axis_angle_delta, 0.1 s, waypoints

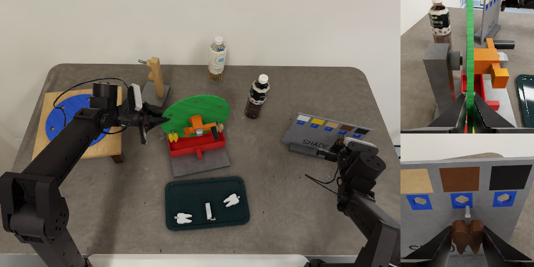R 389 -454 136, 89 -24 -39, -28 -96 -4, 30. L 431 97 208, 21 -90 -38, -97 -23 0, 5. Camera 1 3 873, 50 -1 -87, 0 -100 1

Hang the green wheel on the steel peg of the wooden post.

right position: 2.1 -0.1 0.1; rotation: -0.26 -0.30 0.92 0.8; gripper: 2.0
left position: 0.0 0.0 0.0; rotation: -0.75 0.62 0.23 0.6; gripper: 0.0
